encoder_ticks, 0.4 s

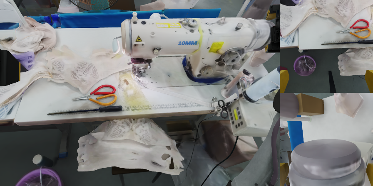R joints -32 131 138 -58 -6 68, 506 -521 218, 59 -24 -77, -78 4 -62, 94. L joints 12 77 98 -83 7 12, 278 267 307, 49 -2 -87, -3 -100 1, 94. Camera 53 2 554, 55 -9 -83, -9 -99 4
1686,3543,3622,1393,1983,2818,94,2181,2919,3162,1104,2132,2181,94

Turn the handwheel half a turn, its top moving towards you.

1685,3582,3674,1391,2017,2794,94,2181,2919,3162,1104,2132,2181,94
